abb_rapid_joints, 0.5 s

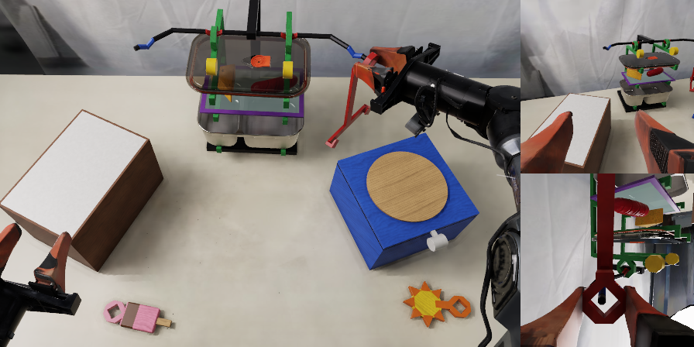R joints -10 110 -86 86 55 77, 512 -198 297, 65 71 -25, -74 68 0, 38. L joints -13 18 -28 12 26 -12, 192 255 321, 97 -18 -17, -19 -98 -3, 58. Camera -20 -20 849, 50 0 -86, 1 -100 0
T_ROB_R: MoveAbsJ [-9.8,110.3,-85.5,86.4,55.2,77.5], vmax, fine, tool0;
T_ROB_R: g_MoveTo 37.8;
T_ROB_L: MoveAbsJ [-13.1,17.6,-28.0,12.1,25.8,-11.7], vmax, fine, tool0;
T_ROB_L: g_MoveTo 58.3;

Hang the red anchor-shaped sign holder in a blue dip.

T_ROB_R: MoveAbsJ [-8.0,111.9,-88.1,87.1,52.6,78.5], vmax, fine, tool0;
T_ROB_R: g_MoveTo 25.3;
T_ROB_L: MoveAbsJ [-13.1,17.6,-28.0,12.0,25.8,-11.6], vmax, fine, tool0;
T_ROB_L: g_MoveTo 59.6;
